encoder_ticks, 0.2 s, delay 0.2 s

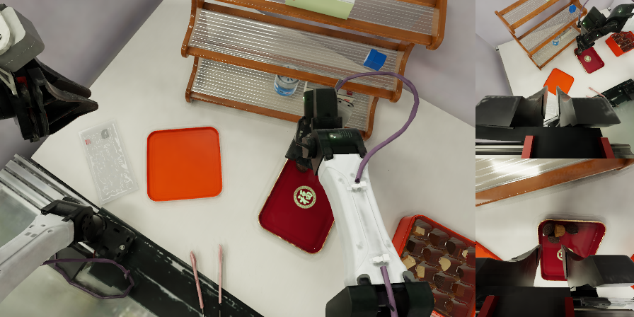R joints 36 130 110 -51 10 26, 410 -38 63, 36 4 -93, 11 -99 1, 43. L joints 15 54 88 -71 36 24, 207 283 372, 80 -36 -48, -40 -92 1, 20. Camera 150 -1 762, 24 14 -96, 53 -85 1
2461,3529,3301,1465,2167,2344,43,2221,2661,3049,1236,2460,2320,20

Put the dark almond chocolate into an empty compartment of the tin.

2458,3533,3244,1533,2163,2343,44,2221,2661,3049,1236,2460,2320,20
